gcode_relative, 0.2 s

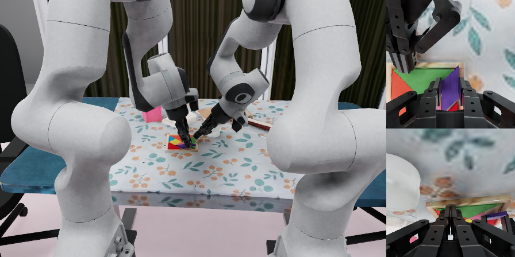R 544 47 30, 5 67 -74, -100 8 0, 1. L 481 80 35, 3 -27 -96, -99 -11 0, 22. Camera -532 -42 643, 87 9 -48, 10 -100 -1

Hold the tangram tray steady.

T1 G91 G1 X0.0 Y0.0 Z0.0 A0.0 B0.0 C0.0 S0.1
T2 G91 G1 X0.7 Y2.5 Z-0.3 A0.0 B-0.1 C0.7 S0.4
